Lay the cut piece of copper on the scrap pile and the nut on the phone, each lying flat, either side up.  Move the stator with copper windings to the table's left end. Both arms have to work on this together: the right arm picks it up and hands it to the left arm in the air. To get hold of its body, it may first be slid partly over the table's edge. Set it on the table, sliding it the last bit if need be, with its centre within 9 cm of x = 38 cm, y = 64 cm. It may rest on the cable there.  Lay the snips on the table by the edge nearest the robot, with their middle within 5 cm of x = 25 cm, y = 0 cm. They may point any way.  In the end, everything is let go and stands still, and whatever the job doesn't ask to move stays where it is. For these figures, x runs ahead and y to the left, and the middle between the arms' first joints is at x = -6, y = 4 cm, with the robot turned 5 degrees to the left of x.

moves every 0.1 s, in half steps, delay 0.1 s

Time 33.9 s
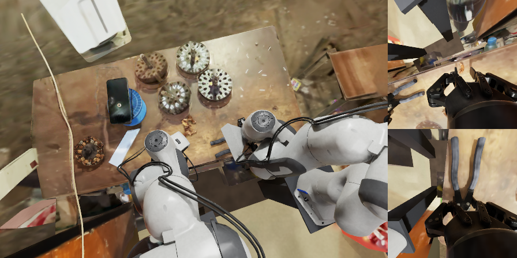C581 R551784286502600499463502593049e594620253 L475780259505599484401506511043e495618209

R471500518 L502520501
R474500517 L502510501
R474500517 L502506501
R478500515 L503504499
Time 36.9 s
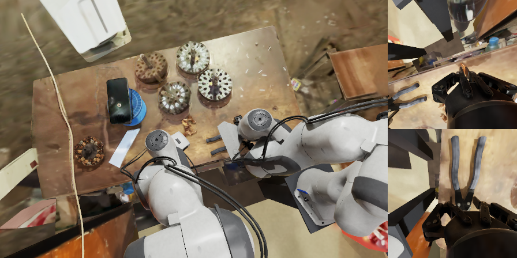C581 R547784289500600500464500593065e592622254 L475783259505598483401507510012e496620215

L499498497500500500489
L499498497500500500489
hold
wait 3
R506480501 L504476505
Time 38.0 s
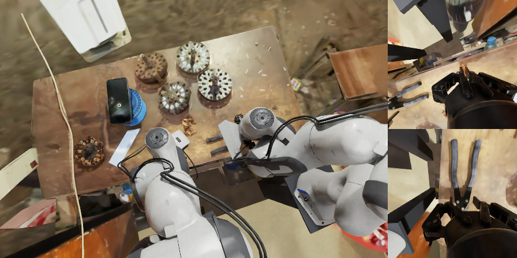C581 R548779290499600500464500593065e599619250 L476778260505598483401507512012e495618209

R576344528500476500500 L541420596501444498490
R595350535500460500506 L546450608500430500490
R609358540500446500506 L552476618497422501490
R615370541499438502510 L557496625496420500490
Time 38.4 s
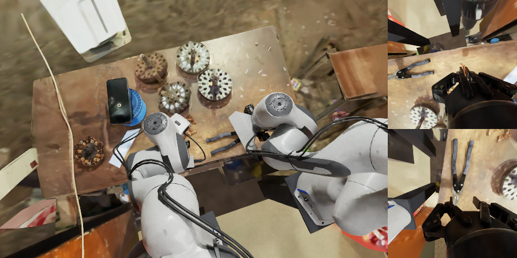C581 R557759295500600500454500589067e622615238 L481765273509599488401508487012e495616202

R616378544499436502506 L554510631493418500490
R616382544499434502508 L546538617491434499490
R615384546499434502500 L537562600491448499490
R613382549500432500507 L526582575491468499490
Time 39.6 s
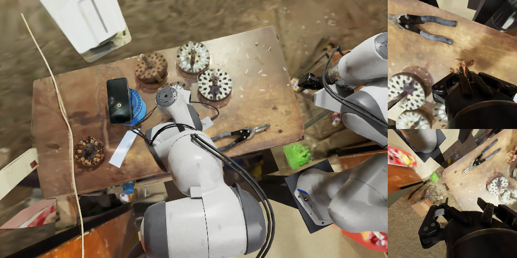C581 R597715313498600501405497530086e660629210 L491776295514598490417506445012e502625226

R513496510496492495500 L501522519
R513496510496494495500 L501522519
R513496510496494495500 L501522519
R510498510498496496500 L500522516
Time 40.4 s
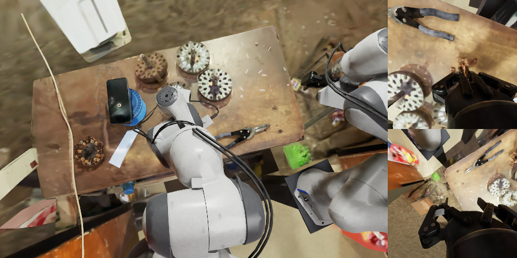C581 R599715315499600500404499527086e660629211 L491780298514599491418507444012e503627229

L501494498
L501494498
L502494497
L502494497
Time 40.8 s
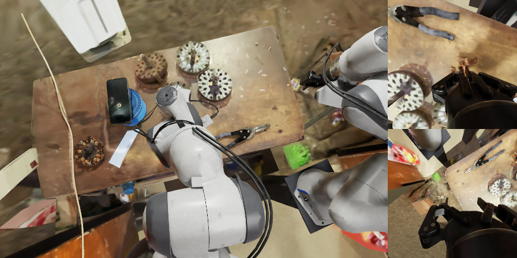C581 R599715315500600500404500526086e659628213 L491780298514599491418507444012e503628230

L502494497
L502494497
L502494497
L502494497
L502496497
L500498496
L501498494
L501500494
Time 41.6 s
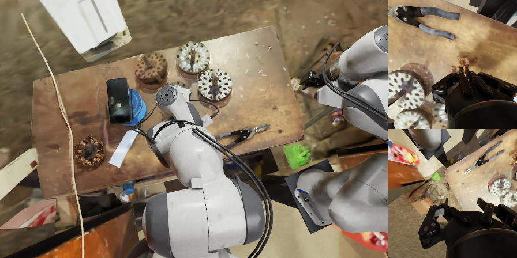C581 R599715315500600500404500526086e659628213 L491779299514599491418507444012e503627229

L501500494
hold
hold
hold
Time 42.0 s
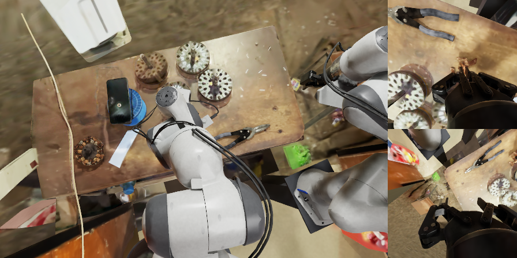C581 R598714315500600500404500527086e659628212 L491779298514599491418507444012e503627229

hold
hold
L500500500500500500521
L500500500500500500521
L500500500500500500521
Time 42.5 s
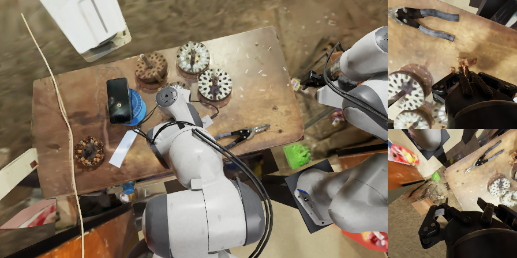C581 R599715315500600500404500527086e659628212 L491779298514599491418507444016e503627229

L500500500500500500512
hold
hold
hold
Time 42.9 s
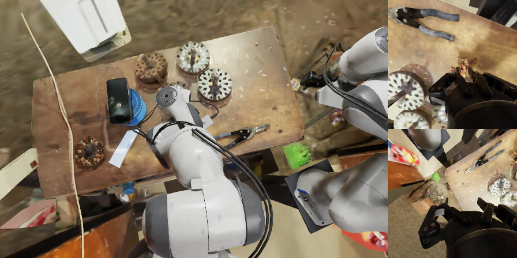C581 R599715315500600500404500527086e659628212 L491779298514599491418507444033e503627228

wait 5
L500480500
L500458500
L500428500498500499510
L499404495497500501510
L498390492497498501526
L501386491497496501518
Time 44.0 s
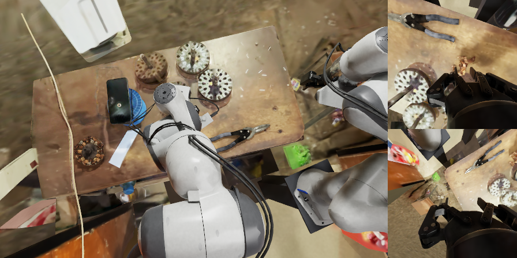C581 R599715315500600500404500527086e659628212 L491771299515599492417508445044e501624223

L503388488496496502534
L503394488496496502524
L503410488496496502525
L502424489495496504516
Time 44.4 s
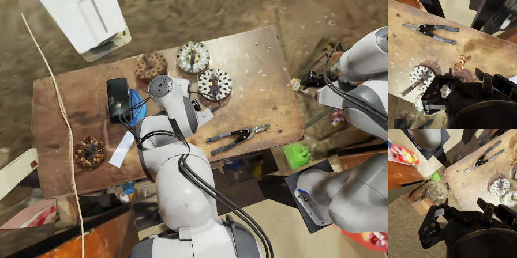C581 R599715315500600500404500527086e659628212 L491754299516598493417509445076e499619211

L499454490495496504508
L497476494495496504500
L496492495495496504500
L494502494494496506500
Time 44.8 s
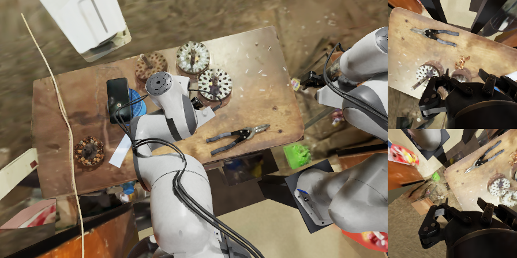C581 R599715315500600500404500527086e659628212 L492746298517598493417510445088e497617204

L496502495494496506500
L495502497494496506500
L497502498495496504500
hold
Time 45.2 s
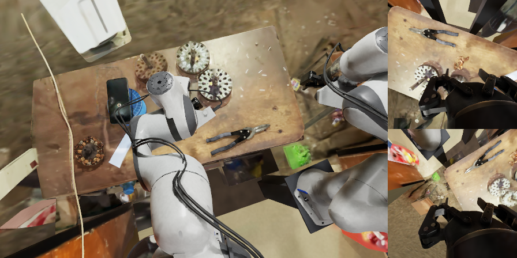C581 R599715315500600500404500527086e659628212 L491746297515598492417508444088e497617204

L498500503
L497500505
L499500506
L499500506
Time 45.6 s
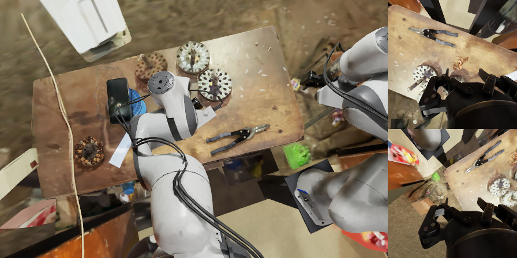C581 R599715315500600500404500527086e659628212 L491747297515599491418507443088e497617204

L499500506
L500502504
L498504503
L499504502
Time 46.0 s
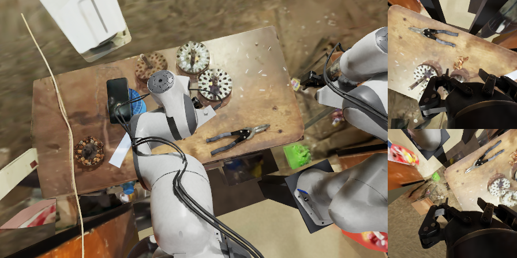C581 R599715315500600500404500527086e659628212 L491746298515599491418507443088e497617204

hold
hold
hold
hold
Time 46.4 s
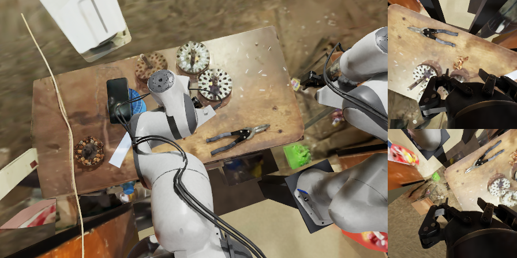C581 R599715315500600500404500527086e659628212 L491747298514599491418507443088e497617205

hold
hold
hold
hold
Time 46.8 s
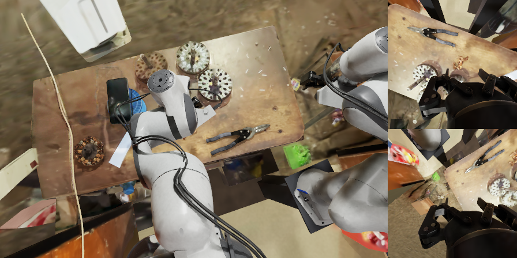C581 R599715315500600500404500527086e659628212 L491747298514599491418507443088e497617205

hold
hold
hold
hold
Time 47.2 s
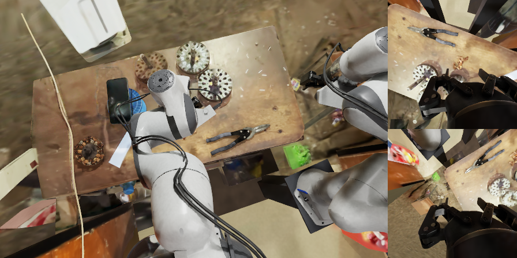C581 R599715315500600500404500527086e659628212 L491747298514599491418507443088e497617205

hold
hold
hold
hold
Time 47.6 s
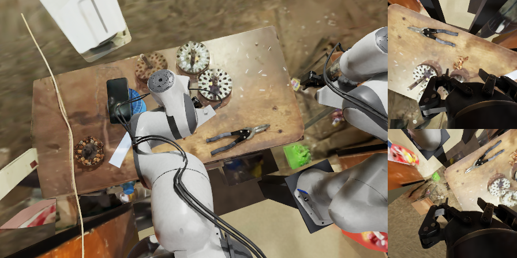C581 R599715315500600500404500527086e659628212 L491747298514599491418507443088e497617205

done
